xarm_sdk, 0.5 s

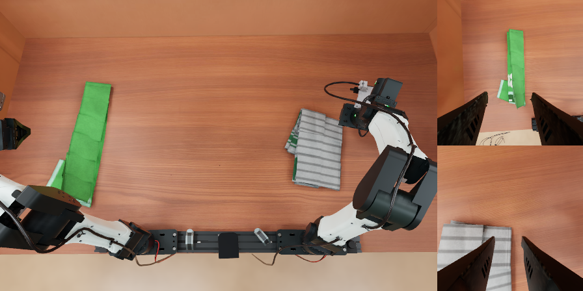R 383 -398 72, 43 -10 -90, -23 -97 0, 44. L 257 513 288, 45 -4 -89, -7 -100 1, 63. Camera 12 12 890, 32 1 -95, 0 -100 -1
right.set_servo_cartesian([382.5, -398.2, 72.3, 179.9, -26.0, -13.1])
right.set_gripper_position(407)
left.set_servo_cartesian([257.0, 512.7, 288.1, 179.3, -26.9, -3.8])
left.set_gripper_position(586)

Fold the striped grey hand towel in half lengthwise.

right.set_servo_cartesian([367.9, -392.3, 29.5, 180.0, -23.2, -14.8])
right.set_gripper_position(399)
left.set_servo_cartesian([256.9, 512.8, 288.0, 179.4, -26.8, -3.8])
left.set_gripper_position(579)
